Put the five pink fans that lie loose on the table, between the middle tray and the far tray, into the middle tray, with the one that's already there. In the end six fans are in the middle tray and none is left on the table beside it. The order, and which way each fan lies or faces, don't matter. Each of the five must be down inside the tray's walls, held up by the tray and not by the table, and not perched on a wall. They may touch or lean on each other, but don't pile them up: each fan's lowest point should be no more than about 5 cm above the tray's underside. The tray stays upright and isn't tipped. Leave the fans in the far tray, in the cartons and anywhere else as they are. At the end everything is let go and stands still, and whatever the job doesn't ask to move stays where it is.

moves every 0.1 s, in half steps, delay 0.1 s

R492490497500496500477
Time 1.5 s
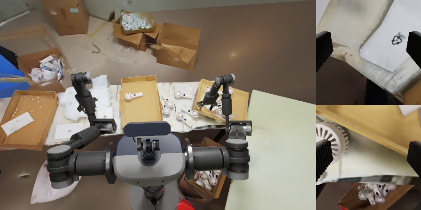C561 R588808413497600495600503506074e616774361 L382794403498600493573506568075e406769362

R482482496500492500477
R454480486498480499483
R427484477496466499500
R410492473494454498500e467480529
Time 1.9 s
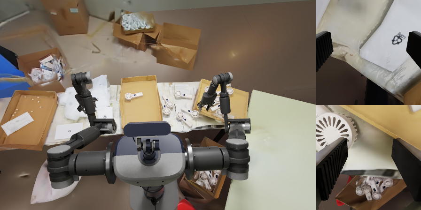C561 R583805410499600492599502516048e613772364 L382794403498600493573506568075e406769362

R406496472493446496500e466476531
R412502472494444494500
R409506471494444494500
R410516471496452494500
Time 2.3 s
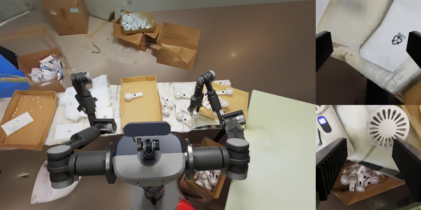C561 R565804404507599488585501553048e606769369 L382793404498600493573506568075e406769362

R415524475497460497500
R443530482498474499500e475496504
R468530489498486499500e496498501
R491516497
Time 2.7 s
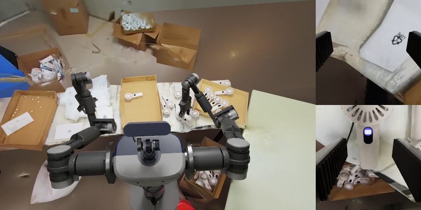C561 R551810399513598487569500572048e597768371 L382793404498600493573506568075e406769362

R494504500
R496502501
R496502501
R496500501
R494500500
R494502500
R496502501
R496500501
R496500501
R496502499
R496502499
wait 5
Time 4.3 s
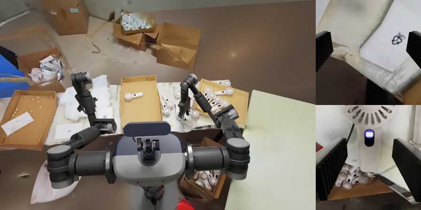C561 R551811399513598487569500573048e598767371 L382793404498600493573506568075e406769362

hold
R506502494
R513504487
R515510486
R517514487
R512518489
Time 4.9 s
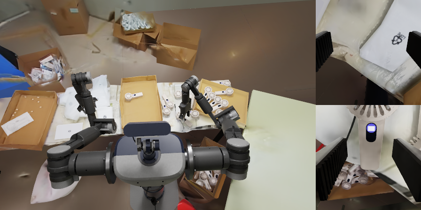C561 R553812397513598488568500573048e599769370 L382793404498600493573506568075e406769362

R509520492
R506520496e520498496
R503520497e522496499
R506520500
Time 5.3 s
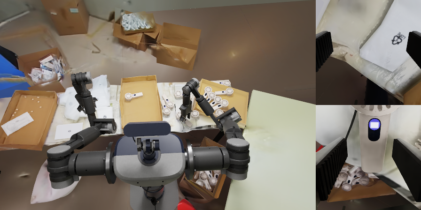C561 R554816395512598488568501573048e603770368 L382793404498600493573506568075e406769362

R504520501
R503520499
R501520498
R501516498
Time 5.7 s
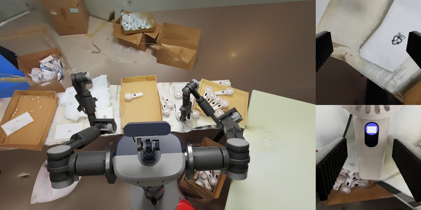C561 R554820396512599488568500573048e604771367 L382793404498600493573506568075e406769362

R501512498
R500506500e509494503
Re509492505
R504500501
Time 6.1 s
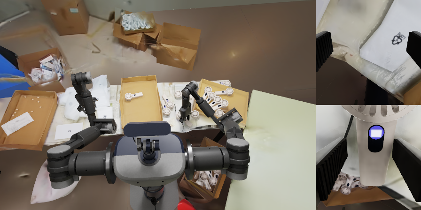C561 R554822395512598487568501573048e605771366 L382793404498600493573506568075e406769362

hold
hold
hold
R502500501502500501460
R502500501500500500460
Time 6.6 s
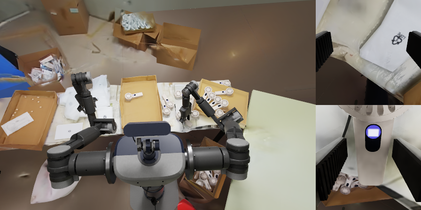C561 R554822395513598488568500573043e606771367 L382793404498600493573506568075e406769362

R500500500500500500462
R498498499500500500469
R500500500500500500469
R500500500500500500469
